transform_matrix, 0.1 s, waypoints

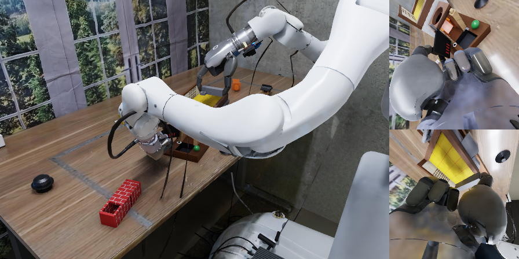R 451 34 182, 1 0 -100, -98 -20 -1, 74, tips -79 -119 230, -81 -209 230, -38 -144 129, -10 -143 128, 2 -156 117. L 528 214 91, 5 -100 -4, 5 4 -100, 20, tips -61 149 220, -61 179 222, -30 148 125, -9 148 127, 6 160 114. Camera -58 863 550, 51 -71 -48, -81 -58 0
right matrix: 0.197 -0.980 0.015 0.451 -0.980 -0.197 -0.004 0.034 0.006 -0.014 -1.000 0.182; gripper: 0.074; thumb: -0.079 -0.119 0.230; index: -0.081 -0.209 0.230; middle: -0.038 -0.144 0.129; ring: -0.010 -0.143 0.128; little: 0.002 -0.156 0.117
left matrix: -0.997 0.054 0.047 0.528 -0.045 0.044 -0.998 0.214 -0.056 -0.998 -0.041 0.091; gripper: 0.020; thumb: -0.061 0.149 0.220; index: -0.061 0.179 0.222; middle: -0.030 0.148 0.125; ring: -0.009 0.148 0.127; little: 0.006 0.160 0.114

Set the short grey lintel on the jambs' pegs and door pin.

right matrix: 0.155 -0.988 0.005 0.455 -0.988 -0.155 0.000 0.077 0.000 -0.005 -1.000 0.175; gripper: 0.059; thumb: -0.080 -0.118 0.230
left matrix: -0.992 -0.014 0.129 0.528 -0.129 0.011 -0.992 0.214 0.013 -1.000 -0.013 0.078; gripper: 0.005; index: -0.061 0.178 0.222
